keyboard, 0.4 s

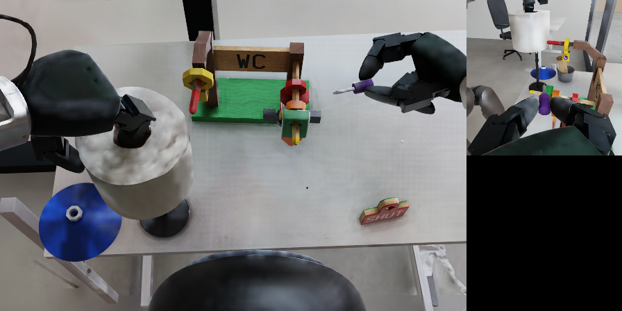R 153 564 386, -94 25 -22, -23 1 97, 12, tips -13 77 129, -13 98 127, -50 44 61. L -155 494 260, 6 97 -23, 90 5 44, 38, tips 29 62 122, 32 109 128, 53 42 46. Camera 766, -3 89 46, 100 3 0

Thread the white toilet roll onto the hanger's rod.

R> x12 L> a3 f4 w7 q1 x38
